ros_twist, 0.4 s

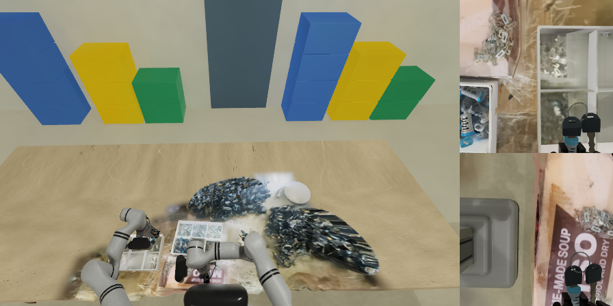R 237 54 67, 0 -7 -100, 100 7 0, 12. L 429 344 68, 14 -1 -99, 4 100 -1, 13. Camera -42 -28 1208, 68 -3 -73, -3 -100 1

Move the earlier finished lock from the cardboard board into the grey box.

right_twist: {linear: {x: 0.000, y: 0.001, z: -0.014}, angular: {x: 0.00, y: -0.02, z: 0.03}}
right_gripper: {position: 0.000}
left_twist: {linear: {x: 0.000, y: 0.000, z: -0.001}, angular: {x: 0.00, y: 0.00, z: 0.00}}
left_gripper: {position: 0.000}
